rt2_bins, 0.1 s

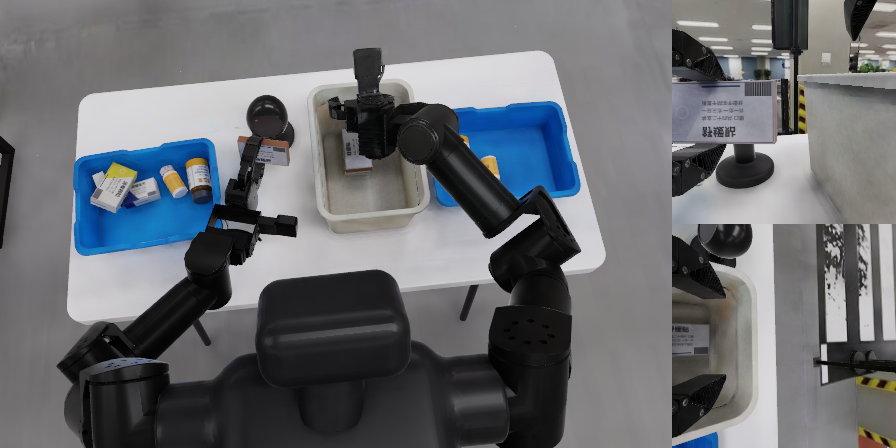R 627 -106 222, 69 3 -72, 0 -100 -3, 80. L 585 115 132, 94 -28 -21, -20 5 -98, 61. Camera -43 -14 1296, 35 -2 -94, -10 -100 -2

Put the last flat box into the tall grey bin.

0 123 130 133 138 133 131 50 128 128 128 127 128 128 206
